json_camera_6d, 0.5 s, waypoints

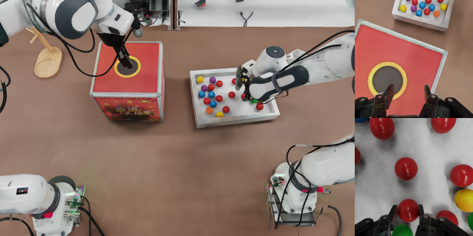R 362 -116 1115, -2 39 92, 16 -91 38, 35. L -181 -209 764, 16 36 92, 35 85 -40, 51. Camera 1027, 2 -38 -92
{"right": {"position": [0.362, -0.116, 1.115], "rotation": [-0.987, -0.157, 0.042, 0.161, -0.909, 0.384], "gripper": 0.035}, "left": {"position": [-0.181, -0.209, 0.764], "rotation": [0.924, -0.382, -0.010, 0.347, 0.850, -0.396], "gripper": 0.051}}

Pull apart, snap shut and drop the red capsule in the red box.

{"right": {"position": [0.361, -0.124, 1.098], "rotation": [-0.987, -0.156, 0.043, 0.160, -0.910, 0.382], "gripper": 0.000}, "left": {"position": [-0.181, -0.209, 0.764], "rotation": [0.924, -0.383, -0.010, 0.348, 0.849, -0.397], "gripper": 0.052}}
